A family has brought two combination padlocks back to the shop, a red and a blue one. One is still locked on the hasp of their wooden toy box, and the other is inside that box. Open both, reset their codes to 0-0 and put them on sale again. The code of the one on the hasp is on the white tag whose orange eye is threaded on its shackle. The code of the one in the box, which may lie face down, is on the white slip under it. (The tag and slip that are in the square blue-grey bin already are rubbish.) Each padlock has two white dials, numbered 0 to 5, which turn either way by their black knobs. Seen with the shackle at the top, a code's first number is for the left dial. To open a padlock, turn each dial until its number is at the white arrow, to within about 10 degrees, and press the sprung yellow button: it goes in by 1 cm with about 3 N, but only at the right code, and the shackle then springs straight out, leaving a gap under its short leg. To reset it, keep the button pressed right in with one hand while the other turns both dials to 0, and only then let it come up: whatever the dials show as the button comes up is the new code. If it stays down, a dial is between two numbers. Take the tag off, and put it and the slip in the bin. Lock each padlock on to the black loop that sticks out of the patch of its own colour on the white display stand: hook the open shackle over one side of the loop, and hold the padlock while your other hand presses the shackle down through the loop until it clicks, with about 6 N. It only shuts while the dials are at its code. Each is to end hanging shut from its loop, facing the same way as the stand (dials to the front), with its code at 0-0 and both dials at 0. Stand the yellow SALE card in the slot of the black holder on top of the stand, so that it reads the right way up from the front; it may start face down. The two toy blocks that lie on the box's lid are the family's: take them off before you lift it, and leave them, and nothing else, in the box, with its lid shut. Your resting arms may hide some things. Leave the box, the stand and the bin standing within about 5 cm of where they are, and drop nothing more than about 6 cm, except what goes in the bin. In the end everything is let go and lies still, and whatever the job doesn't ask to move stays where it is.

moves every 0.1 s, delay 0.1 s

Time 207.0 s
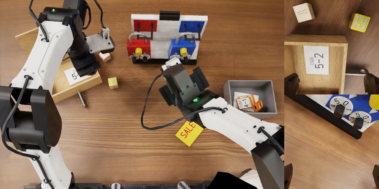C571 R532708335506577563585463538090 L455698343506600506545503411071

R502496496490497495500 L470529513492502506500
R501497495488496495500 L476527517496501504500
R502499491484495493500 L484526518498501502500
R502499490482495493500 L490517514499501501500
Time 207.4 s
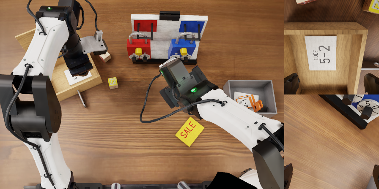C571 R533709331511587547579463549090 L448705347501600500544500410071

R501499490483495494500 L493508511501500501500
R501499488482495494500 L496503508
R501500486481496494500 L496502508
R501501486481496495500 L496503507
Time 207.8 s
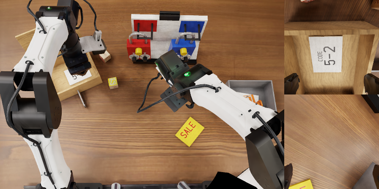C571 R534709325518595525573470562090 L447706348500600501543500410071

R501501486481497496500 L497503507
R502501484480498496500 L497503507
R501502483480498495500 L497502507
R501502483479498495500 L497503505
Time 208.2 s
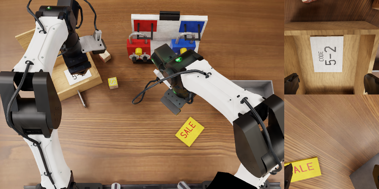C571 R535710319525597502569481570090 L447706349500600502543502410071

R502503482479498495500 L498505503
R502503479480498496500 L499507501
R503503475481498497500 L500506500
R504503469487499498500 L500502500
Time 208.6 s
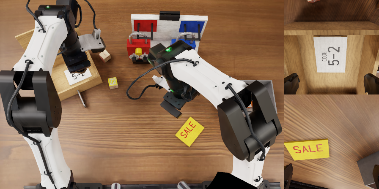C571 R536710311533592479566493575090 L446707349500600501544501410071

R504502467493499500500
R507502464495500499500
R505498466
R504496473500501501500
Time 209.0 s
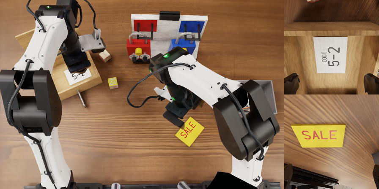C571 R538712302535589470565499576090 L446707349500600501544501410071

R504500480
R504504485
R503506487
R503505487
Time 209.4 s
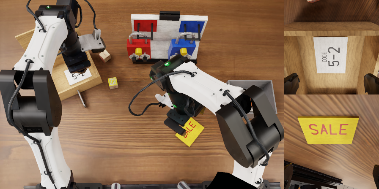C571 R538714298534589470566500575090 L446707350500600501544501410071

R503504488500501500500
R503502489
R501501493
R500501496
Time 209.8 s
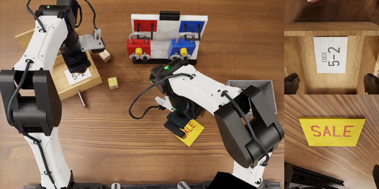C571 R538715297534589469566501575090 L446707350500600501544501410071

R501501496
R501501496
R501501496
R501501496
R501501496
R502500495
R502500495
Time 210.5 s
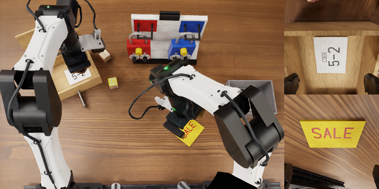C571 R538716296534589469566500575090 L446707350500600501544501410071

R501499497
R500498499
R500498500
R500498500
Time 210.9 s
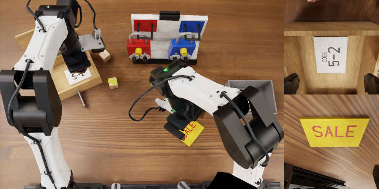C571 R539716296534589469567500575090 L446707350500600501544501410071

hold
hold
hold
hold
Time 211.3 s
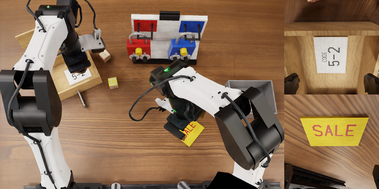C571 R539716296534589470567500575090 L446707350500600501544501410071

R502510499499499499500 L500510497499500500500
R503520497498499498500 L500519495498500500500
R505528496497499497500 L501530494
R506533495496499497500 L501538491496500500500
R507530494496499496500 L501540491496499500500
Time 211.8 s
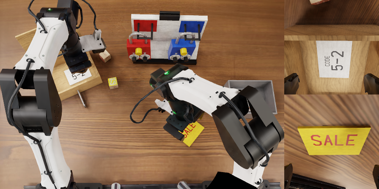C571 R538722296533590471567499575090 L446712351500600504544504410071

R507521495496499497500 L501537490497499501500
R505515496497499497500 L502530490497499501500
R503509498498499498500 L502525489496500501500
R503505499 L502523490496500500500
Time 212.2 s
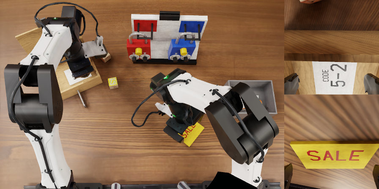C571 R539726295533590471567500575090 L446720351500600504545504411071

R503504499498499498500 L502520490497500500500
R502504500 L502519490497500500500
R502504500 L502518490497500500500
R502504500 L502516490496500500500
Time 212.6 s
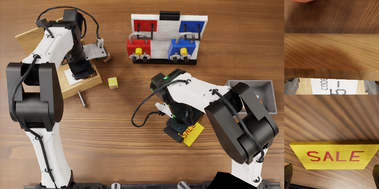C571 R539726295533590471567500575090 L446723351500600505545505411071

R502504500 L502512492497500500500
R502504500 L503508495
R502504500 L502505497499500500500
R501504500 L502506497
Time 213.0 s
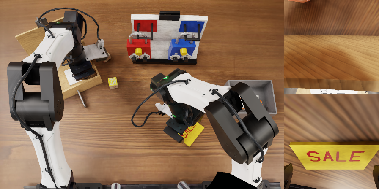C571 R539726295534589470567500575090 L446724351500600504545504411071

R501503501 L503505497
R500501502 L503505497
R500500502 L502505497
R500500503 L502505497
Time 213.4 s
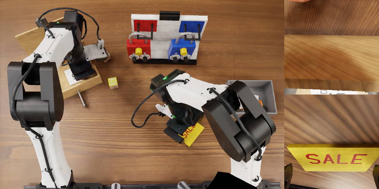C571 R539727295534589469566500575090 L446724351500600504545504411071

R499499503 L503505497
R500499502 L502505497
R499499503 L502505496
R499499503 L501505495
